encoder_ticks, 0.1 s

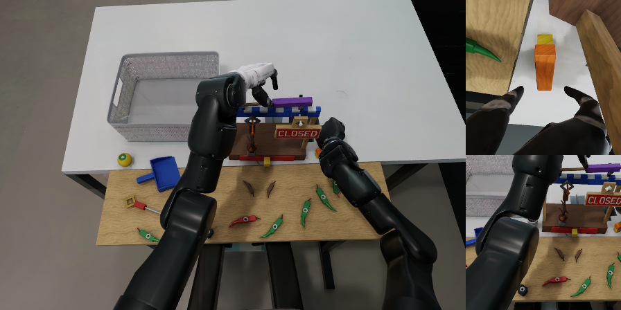R joints -49 -31 39 17 -78 1 51, 574 -296 56, 16 -47 -87, 94 33 0, 48, tips 2 82 169, 2 147 186, -10 96 122, -27 101 119, -48 106 117. L joints -85 -9 10 44 74 18 -62, 591 -103 288, -5 -45 -89, 96 -27 8, 41, tips -5 96 166, -3 155 173, 7 109 114, 24 112 115, 42 111 114. Camera 146 -12 862, 45 2 -89, -4 -100 -4
1487,1696,2487,2244,1164,2064,2627,48,2,82,169,2,147,186,-10,96,122,-27,101,119,-48,106,117,1081,1951,2159,2544,2892,2248,1340,41,-5,96,166,-3,155,173,7,109,114,24,112,115,42,111,114

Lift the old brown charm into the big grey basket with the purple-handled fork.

1487,1696,2487,2244,1164,2064,2627,45,2,82,169,2,147,186,-10,96,122,-27,101,119,-48,106,117,1097,1940,2158,2540,2895,2250,1351,39,-5,96,166,-3,155,173,7,109,114,24,112,115,42,111,114
